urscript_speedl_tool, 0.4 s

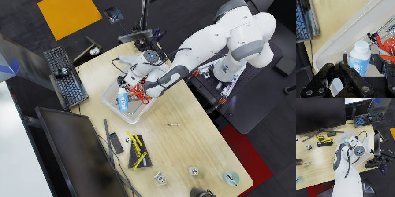R -142 1095 405, -46 88 -6, 86 46 22, 56. Camera 1252, 0 96 28, 100 0 0

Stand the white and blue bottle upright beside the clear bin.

speedl(in_tool([0.002, 0.029, 0.075, -0.03, -0.06, -0.03]), a=5)
rq_move(92)
